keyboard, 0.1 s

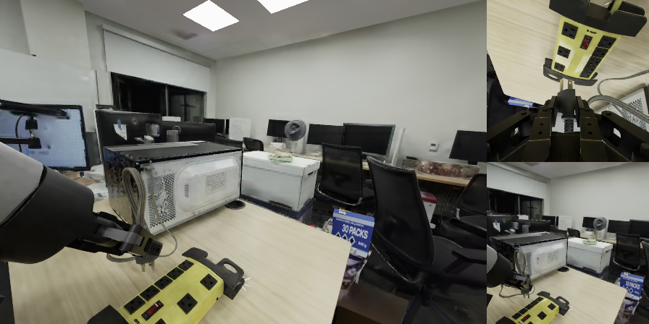R -135 186 226, 35 72 60, -92 17 34, 22. Camera 376, 1 22 97, 100 -6 0

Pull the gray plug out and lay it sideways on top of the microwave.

> a11 r17 w16 k3 q5 l4 x21
